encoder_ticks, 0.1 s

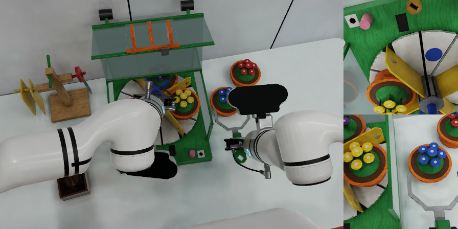R joints 49 88 -155 -109 31 76 98, 331 -164 82, 39 -2 -92, -9 -100 -1, 18. L joints -69 -102 153 81 -29 -60 97, 455 -1 126, 59 -18 -78, 29 96 1, 0. Camera 103 35 782, 42 -8 -90, -19 -98 0
2604,3049,279,811,2402,2913,3167,18,1259,887,3793,2967,1718,1361,3155,0

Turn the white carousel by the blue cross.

2604,3049,279,811,2402,2913,3167,0,1252,878,3791,2956,1714,1364,3158,0
